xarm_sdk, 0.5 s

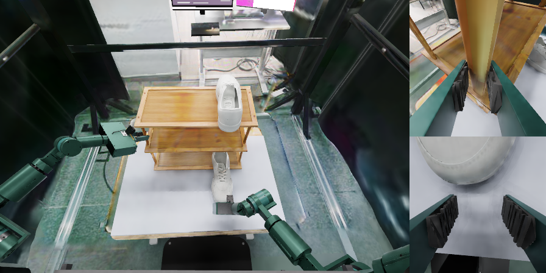R 312 -91 33, 26 12 -96, 2 -99 -12, 49. L 562 272 260, 52 -65 -56, -79 -61 -3, 21. Base. Camera 61 0 954, 58 1 -81, 0 -100 -1
right.set_servo_cartesian([311.6, -91.2, 33.3, -172.9, -15.1, -0.7])
right.set_gripper_position(522)
left.set_servo_cartesian([561.7, 271.9, 260.3, -177.0, -56.0, -54.9])
left.set_gripper_position(219)
base.move(0.0, 0.0, 0.0)

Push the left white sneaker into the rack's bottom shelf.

right.set_servo_cartesian([312.8, -88.0, 31.0, -172.4, -15.1, -1.0])
right.set_gripper_position(530)
left.set_servo_cartesian([561.5, 271.5, 260.4, -177.0, -56.0, -54.9])
left.set_gripper_position(1)
